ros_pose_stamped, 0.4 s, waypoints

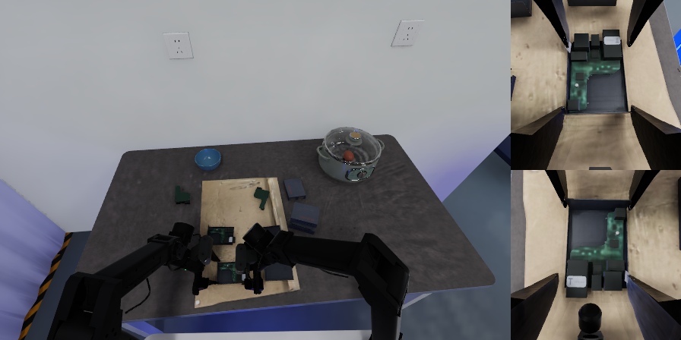R 242 55 21, 0 50 -87, 100 -2 0, 72. L 247 149 25, -3 -58 -82, -100 3 1, 69. Camera -43 28 837, 67 -3 -74, -6 -100 -1
right_pose: {position: {x: 0.2417, y: 0.0549, z: 0.0206}, orientation: {x: -0.689, y: -0.678, z: -0.182, w: 0.183}}
right_gripper: {position: 0.0724}
left_pose: {position: {x: 0.2472, y: 0.1492, z: 0.0253}, orientation: {x: 0.663, y: -0.684, z: 0.208, w: 0.221}}
left_gripper: {position: 0.0694}

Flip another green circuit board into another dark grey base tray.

right_pose: {position: {x: 0.2445, y: 0.0454, z: 0.0564}, orientation: {x: -0.698, y: -0.664, z: -0.179, w: 0.198}}
right_gripper: {position: 0.0743}
left_pose: {position: {x: 0.2479, y: 0.1555, z: 0.0383}, orientation: {x: 0.666, y: -0.684, z: 0.206, w: 0.216}}
left_gripper: {position: 0.0876}
